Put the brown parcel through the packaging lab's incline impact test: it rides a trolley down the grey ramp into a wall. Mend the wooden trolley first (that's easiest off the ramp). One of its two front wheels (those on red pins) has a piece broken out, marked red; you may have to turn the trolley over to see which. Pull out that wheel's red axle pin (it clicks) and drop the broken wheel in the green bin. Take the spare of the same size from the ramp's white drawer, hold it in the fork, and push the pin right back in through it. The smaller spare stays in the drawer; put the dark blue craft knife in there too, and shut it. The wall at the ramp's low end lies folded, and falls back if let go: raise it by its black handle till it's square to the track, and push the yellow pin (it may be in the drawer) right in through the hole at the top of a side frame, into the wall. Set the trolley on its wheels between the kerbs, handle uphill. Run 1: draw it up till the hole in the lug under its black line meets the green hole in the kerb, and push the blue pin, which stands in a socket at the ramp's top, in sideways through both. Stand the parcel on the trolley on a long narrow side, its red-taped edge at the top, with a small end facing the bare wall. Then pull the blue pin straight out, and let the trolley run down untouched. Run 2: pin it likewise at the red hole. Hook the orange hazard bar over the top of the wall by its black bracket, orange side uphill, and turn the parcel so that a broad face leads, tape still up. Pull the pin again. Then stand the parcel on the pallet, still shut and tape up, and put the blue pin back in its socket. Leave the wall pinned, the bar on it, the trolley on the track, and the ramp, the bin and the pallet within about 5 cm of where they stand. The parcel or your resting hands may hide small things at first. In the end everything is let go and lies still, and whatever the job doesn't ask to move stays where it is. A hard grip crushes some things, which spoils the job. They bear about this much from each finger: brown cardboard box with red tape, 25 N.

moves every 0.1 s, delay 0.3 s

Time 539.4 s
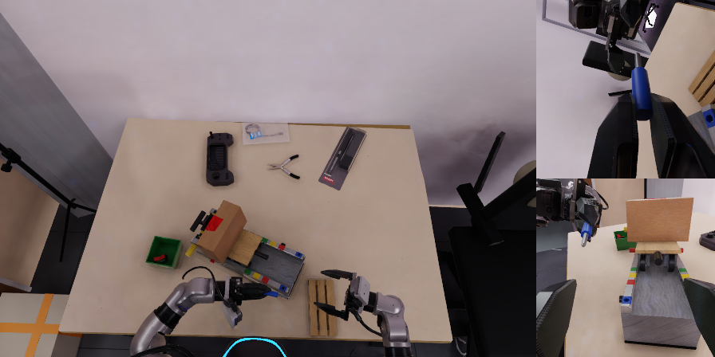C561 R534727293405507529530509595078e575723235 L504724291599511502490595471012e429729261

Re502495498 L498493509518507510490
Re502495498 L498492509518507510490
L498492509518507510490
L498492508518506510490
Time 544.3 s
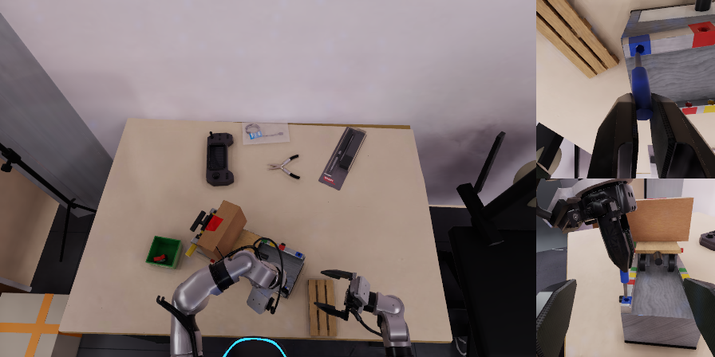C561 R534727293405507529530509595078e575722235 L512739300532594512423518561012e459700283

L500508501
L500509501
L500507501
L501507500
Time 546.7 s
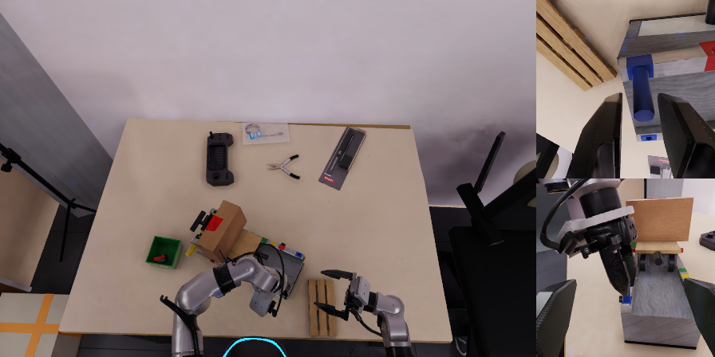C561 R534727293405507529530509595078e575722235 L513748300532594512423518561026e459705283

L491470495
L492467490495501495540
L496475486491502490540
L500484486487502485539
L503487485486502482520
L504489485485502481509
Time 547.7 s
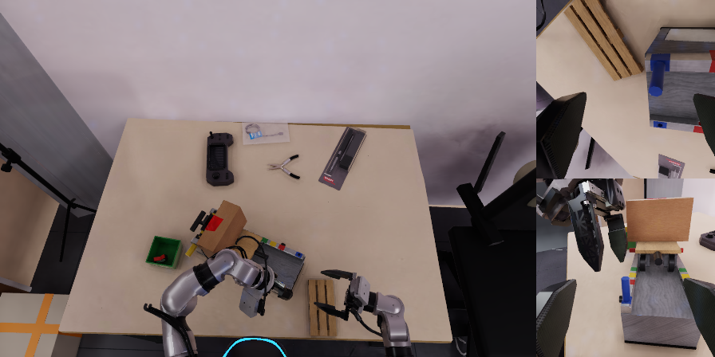C561 R534727293405507529530509595078e575722235 L511736294551586495430545555077e450704282

L503486487486502480500
L501485487487501480500
L500484487488500480500
L497482487489499480500
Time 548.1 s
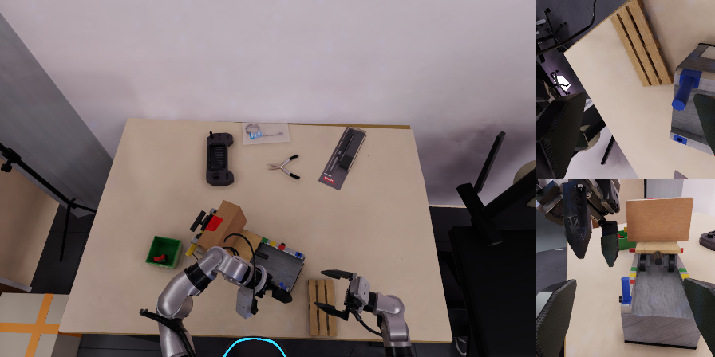C561 R534727293405507529530509595078e575722235 L512733290568571480443568546078e447709281

L497481486490498480500
L494480487491497480500
L494478487493496479500
L491477488494494479500
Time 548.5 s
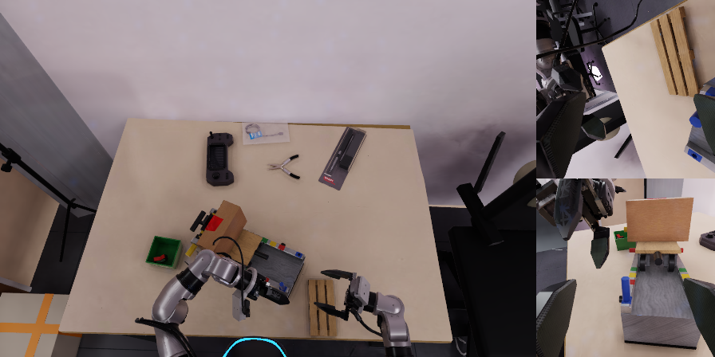C561 R534727293405507529530509595078e575722235 L511730286581551472458585533078e442715278

L490478488496493479500
L488477489497491480500e483522473
L486476489498490480500
L484476490498489480500
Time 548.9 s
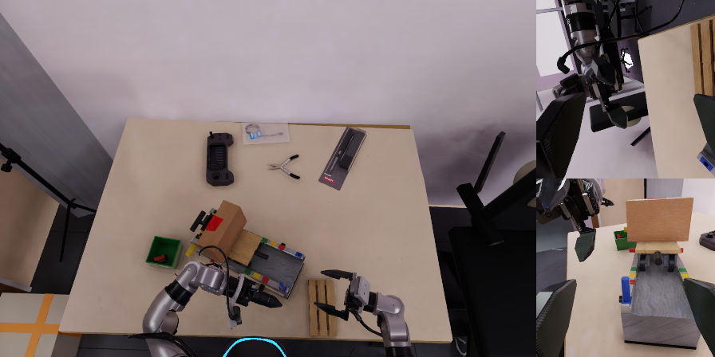C561 R534727293405507529530509595078e575722235 L508724282593527474478595520078e435722271

L483477491498489481500
L482479493497489481500
L481482495496489482500
L481485497495489482500
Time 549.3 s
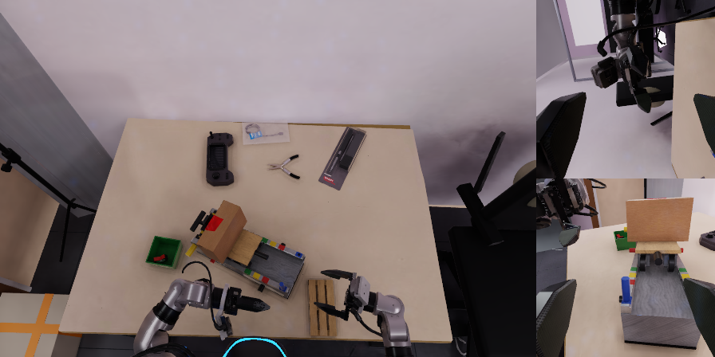C561 R534727293405507529530509595078e575722235 L502717280599503486499599512078e429730260

L481487498494489483500
L481491501492490484500
L481493503491490484500
L481496506489491484500
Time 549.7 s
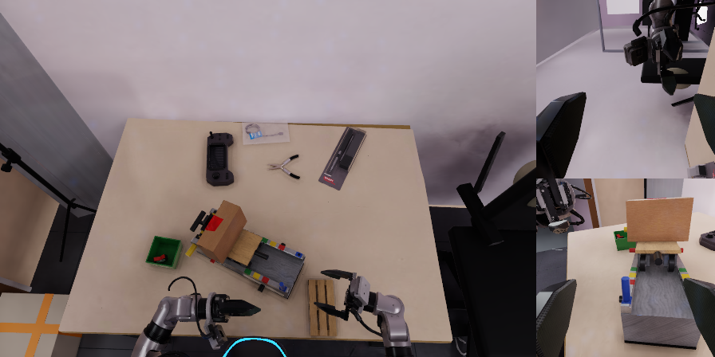C561 R534727293405507529530509595078e575722235 L495712279598481502519598506078e427736248

L480498508488491484500
L479501511486492484500
L478504514484492484500
L478506514483493484500
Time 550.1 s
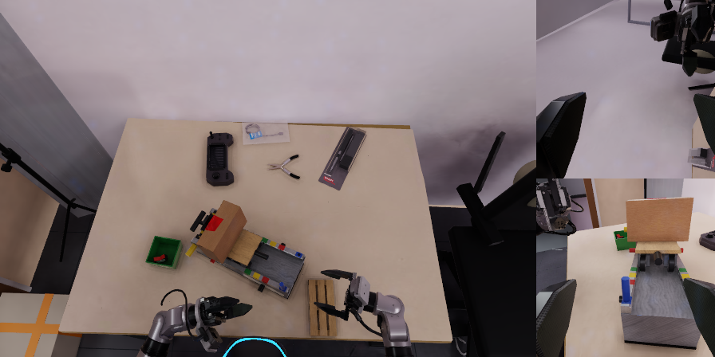C561 R534727293405507529530509595078e575722235 L488711282592465518536593499078e427739239

L478506515483493484500
L479506515483493483500
L479507515483493483500
L479508515483493483500
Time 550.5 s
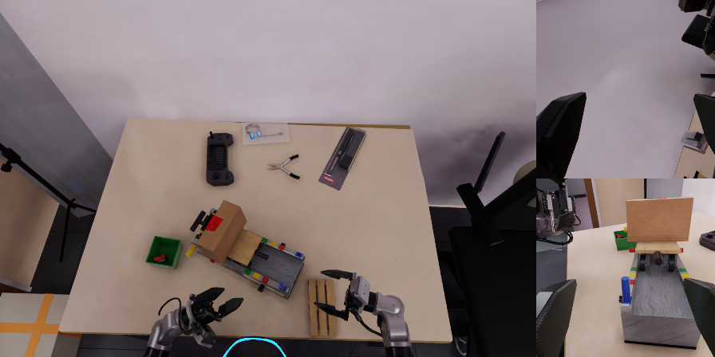C561 R534727293405507529530509595078e575722235 L480712288582455536552585488078e429741234

L479509515483493483500
L480509516483493483500
L480509516482493483500
L480510515482493484500
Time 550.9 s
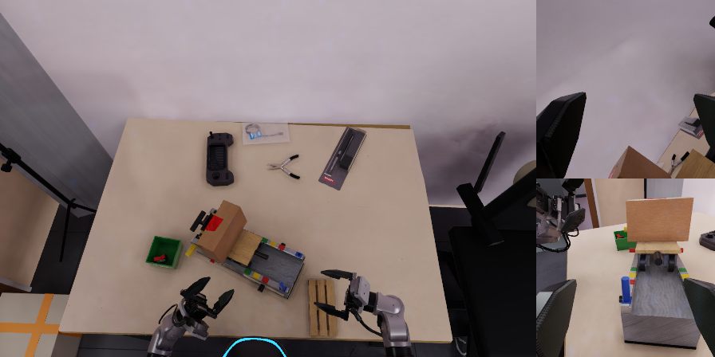C561 R534727293405507529530509595078e575722235 L472715295568450553568571480078e429742230

L481510514483494483500
L484511514485496483500
L487513514486498482500
L490517513487500481500
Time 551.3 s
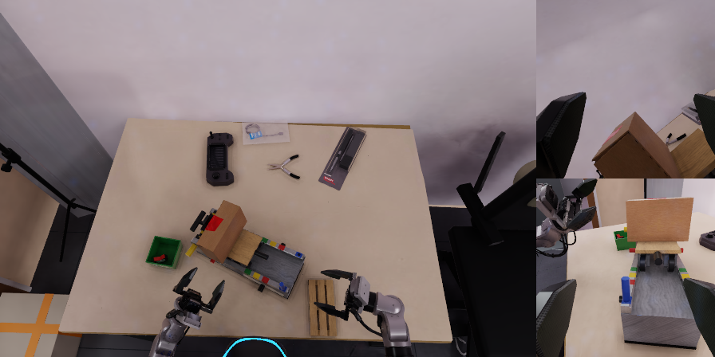C561 R534727293405507529530509595078e575722235 L464718301553451570581553475078e430742228

L492519512487501480500
L495521511489504479500
L498523510490506479500
L501522508493507480500
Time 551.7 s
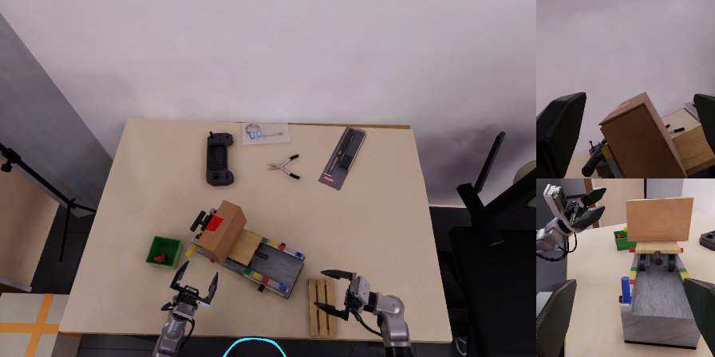C561 R534727293405507529530509595078e575722235 L458722307540453579591531473078e431743228

L503520506494507482500
L504517504496507485500
L504511501497505490500
L504509500498505492500
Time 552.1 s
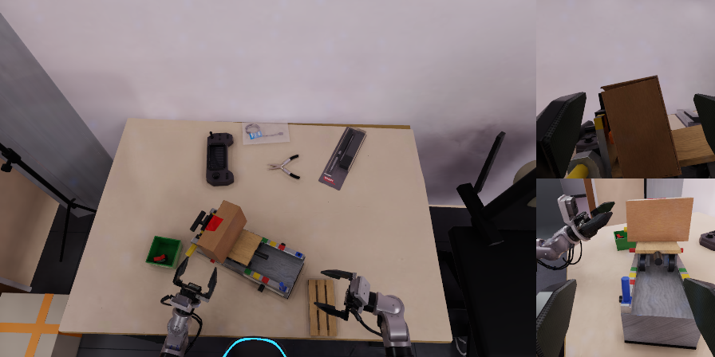C561 R534727293405507529530509595078e575722235 L456729312531453583594506468078e435746231

L505508500498505493500
L505509501498505492500
L505509500498504492500
L505509500498504492500
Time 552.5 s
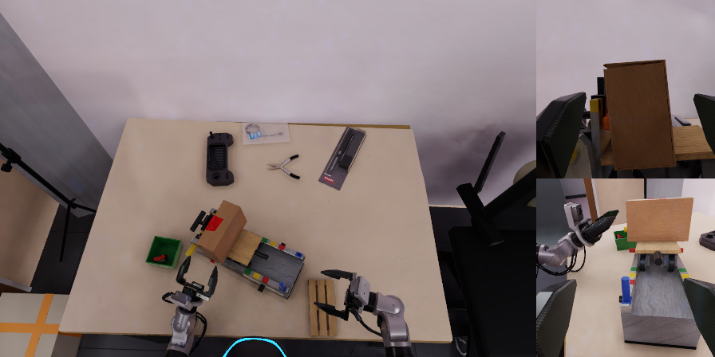C561 R534727293405507529530509595078e575722235 L456733314529452583593494464078e437748233

L506508500498504493500
L506505499499504496500
L506502498499504498500
L506500497500503499500
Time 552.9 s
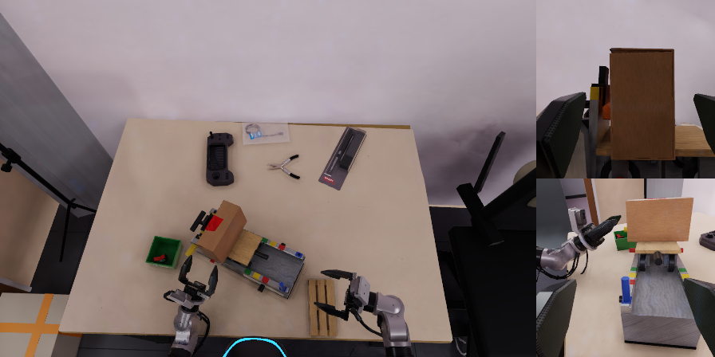C561 R534727293405507529530509595078e575722235 L456736315526452584591484462078e439749234

L507500497
L507500497
L507500497
L505499497
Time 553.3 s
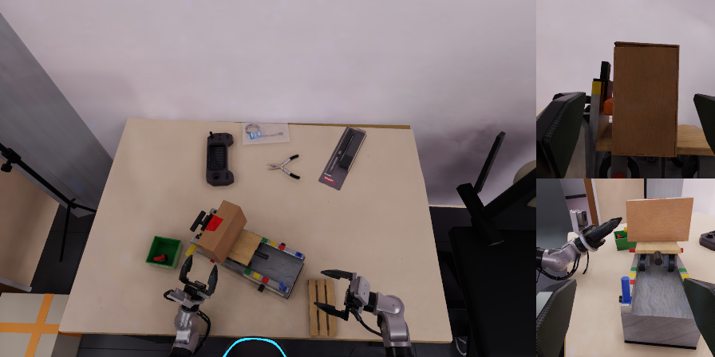C561 R534727293405507529530509595078e575722235 L456737315526452584590482461078e440749235

L503499498
hold
hold
hold
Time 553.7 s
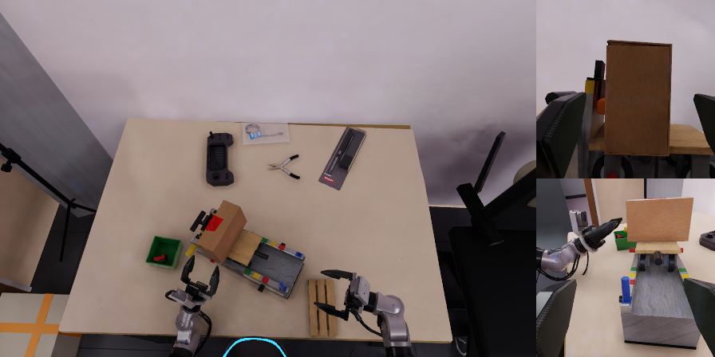C561 R534727293405507529530509595078e575722235 L457736315527452583590481460078e440750235

hold
R505501492496501506500 L503495512500501501500
R510501485493501513500 L506489524
R513498480491501518500 L507488529
R513495479492501519500 L507491527
R514496480491501519500 L506494520
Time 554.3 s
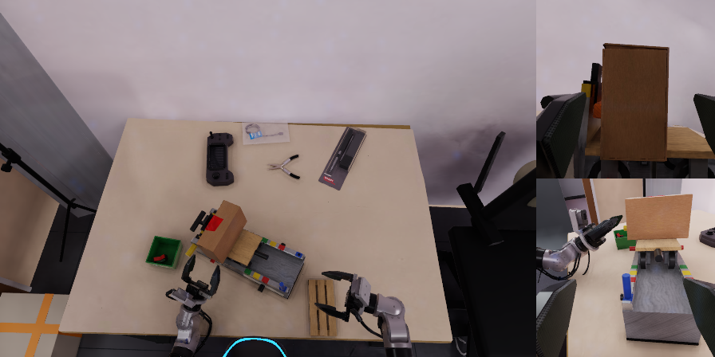C561 R535728292405505530531514594078e575722233 L458735316529451582589482458078e440749236

R514496480491501519500 L506495516
R509496487495500513500 L504497510
R504497494498500507500 L503497508
R501497499 L502499505
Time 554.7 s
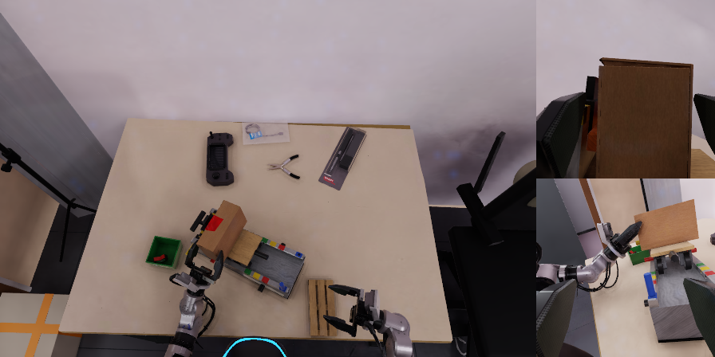C561 R539728284406488532527531591078e574724226 L460731325528451582589481458078e441749243

L502499504
L502499502500501501494
L502499502500501501494
L502499502500501501488
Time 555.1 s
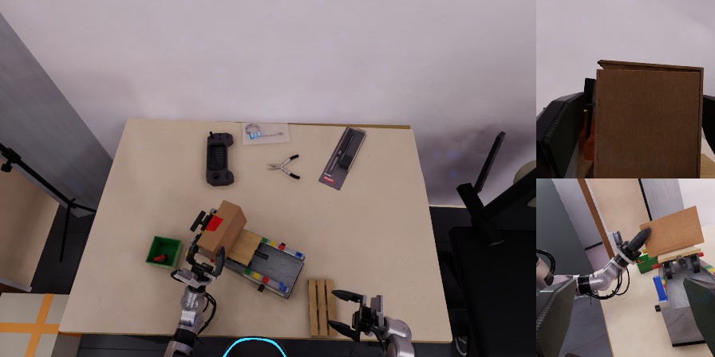C561 R540728282407482533525535590078e574725224 L461730327528452583589481458078e441748245

L501498501501500501488
L501499501500500501488
L500499501500500501488
L500499501500500500488
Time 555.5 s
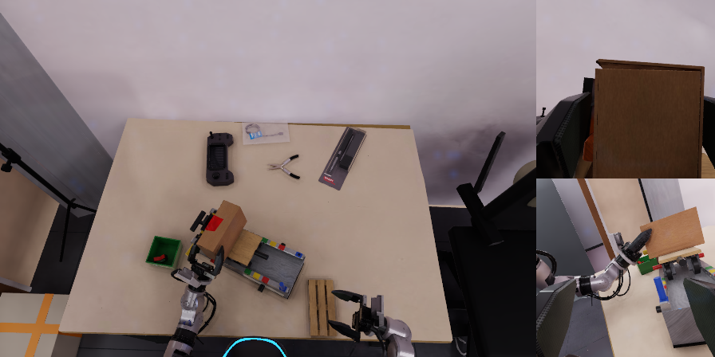C561 R540727282407481533525536590078e574725224 L461730327529452583589482458067e441748245

L500499500500500500491
L499500500500499500494
L499500500500500500494
L503488498500500500504
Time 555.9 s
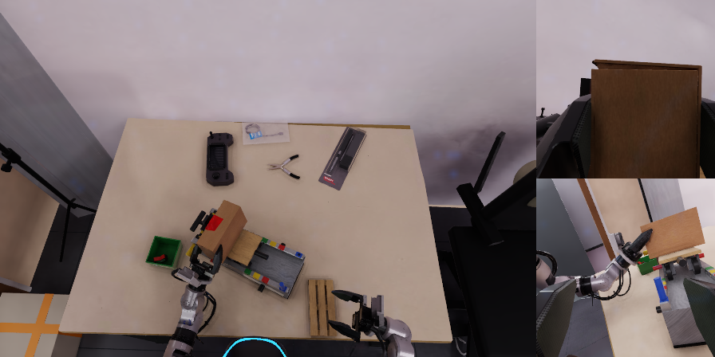C561 R540727282407481533525536590078e574725224 L462730327530452583589482458057e441748246

L506477497
L513472492500505500500
L519475490498511501500
L523481487496516501500
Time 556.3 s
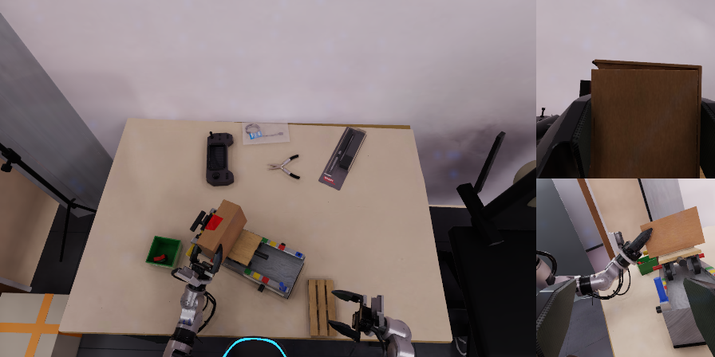C561 R540727282407481533525536590078e574725224 L462728327529453583589482458057e440748246

L525484485494519500500
L527487484494521500500
L528488483494522500500
L527488484494522500500
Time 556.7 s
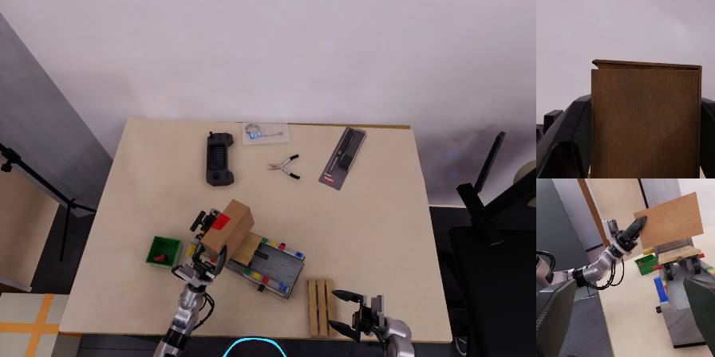C561 R540727282407481533525536590078e574725224 L468720324541455580584484448057e434744245

L526487483494522500500
L525488484494522500500
Re502495500 L525490484494522500500
Re502495500 L525492484494522500500
